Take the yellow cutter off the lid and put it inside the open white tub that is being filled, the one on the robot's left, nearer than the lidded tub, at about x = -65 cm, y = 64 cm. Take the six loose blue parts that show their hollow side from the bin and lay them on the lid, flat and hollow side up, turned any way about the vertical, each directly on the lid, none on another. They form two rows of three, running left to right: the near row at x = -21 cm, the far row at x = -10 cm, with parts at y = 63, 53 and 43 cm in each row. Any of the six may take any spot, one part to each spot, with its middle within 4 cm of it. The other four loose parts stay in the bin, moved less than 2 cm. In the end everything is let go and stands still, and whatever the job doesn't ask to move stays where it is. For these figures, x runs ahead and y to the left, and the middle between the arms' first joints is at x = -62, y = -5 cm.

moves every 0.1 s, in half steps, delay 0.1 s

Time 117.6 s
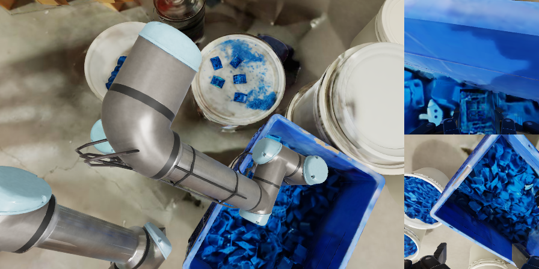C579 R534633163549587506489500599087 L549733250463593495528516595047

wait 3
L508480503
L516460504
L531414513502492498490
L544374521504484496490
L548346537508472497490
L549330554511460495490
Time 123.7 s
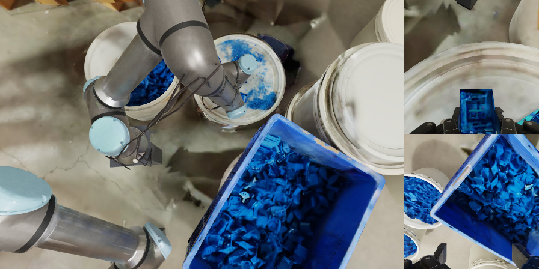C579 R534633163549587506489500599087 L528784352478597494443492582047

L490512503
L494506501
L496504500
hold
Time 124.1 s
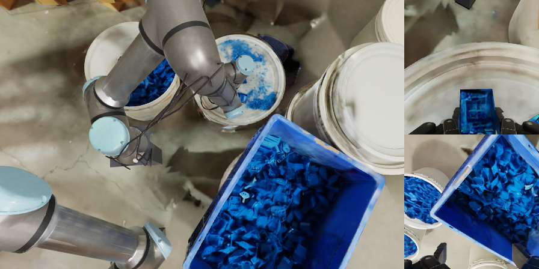C579 R534633163549587506489500599087 L527785352477597494443492582047

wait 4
L502508500
L502516500
L502520500
L502522500
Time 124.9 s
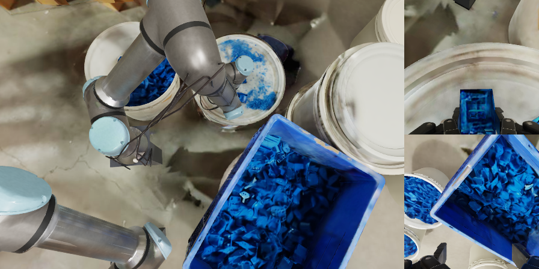C579 R534633163549587506489500599087 L526786352477597493443492582047

L502516500500500500516
L502510500500500500516
L502506500500500500516
L502502500500500500516
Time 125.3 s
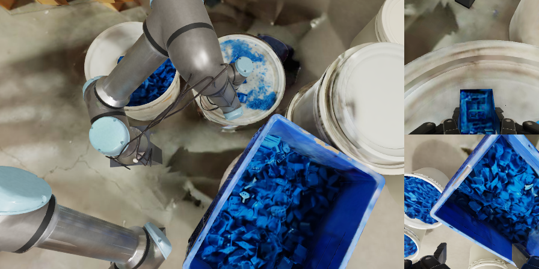C579 R534633163549587506489500599087 L526788352477597493443492582048

L502502500500500500515
hold
hold
hold
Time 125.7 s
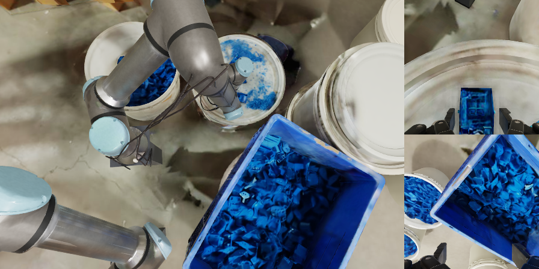C579 R534633163549587506489500599087 L526789352477597493443492582063

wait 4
L506478503
L510456505
L521414512500508496525
L532378520501514492525
L539352530499524488525
L542336537500530486525
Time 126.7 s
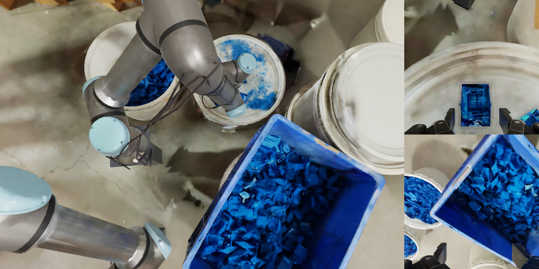C579 R534633163549587506489500599087 L529778353479597494446493584074

L545328545500536484514
L534366536501528488500
L534366540501530486500
L535364544501532486500
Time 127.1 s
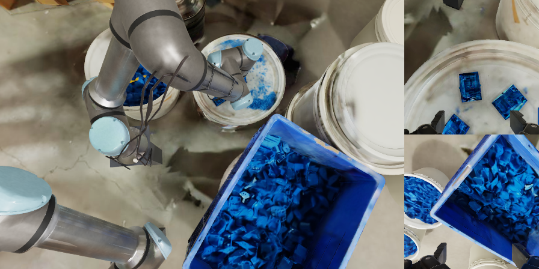C579 R534633163549587506489500599087 L534760358484599497457496590088

L541352551500536484500
L544340559500538482500
L545334563500540482500
L535372550500530486500
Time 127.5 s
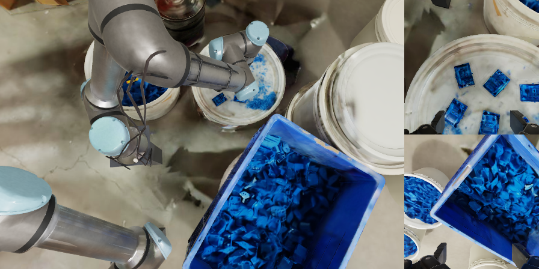C579 R534633163549587506489500599087 L539742364490599499471498596088

L531380548500528486500
L529388545501528488500
L522414535501520490500
L515438526501514492500
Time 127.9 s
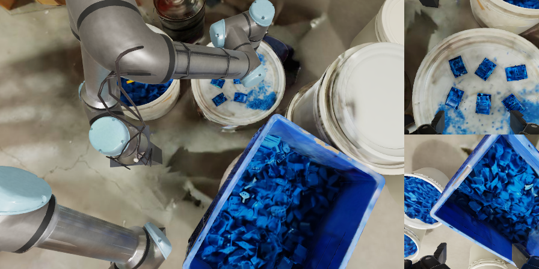C579 R534633163549587506489500599087 L543728370495600500483500599088

L508464515500508496500
L505480509
L502490504
L500494502
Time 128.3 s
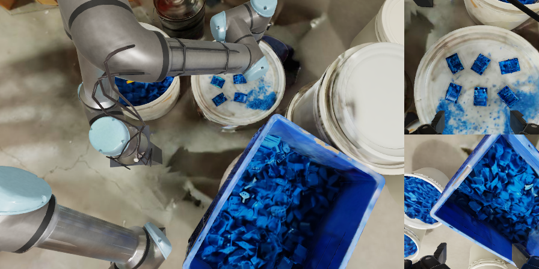C579 R534633163549587506489500599087 L544724372497600500486500599088

L500496502
hold
hold
hold
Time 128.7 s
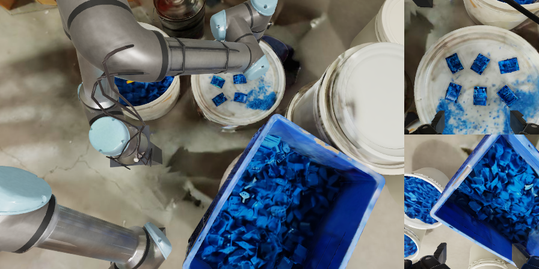C579 R534633163549587506489500599087 L544724372497600500486500599088

hold
hold
hold
hold
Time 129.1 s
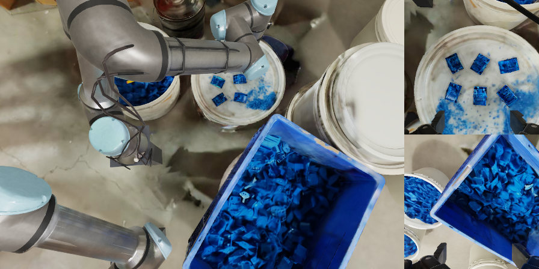C579 R534633163549587506489500599087 L544724372497600500486500599088

hold
hold
hold
hold
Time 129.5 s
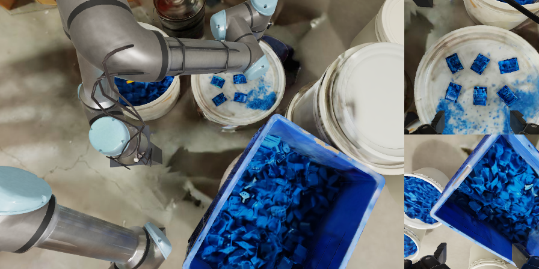C579 R534633163549587506489500599087 L544724372497600500486500599088

hold
hold
hold
hold
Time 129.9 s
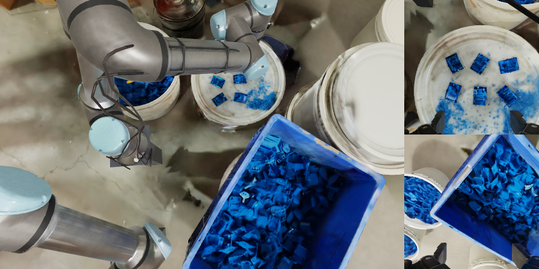C579 R534633163549587506489500599087 L545724372497600500486500599088

done
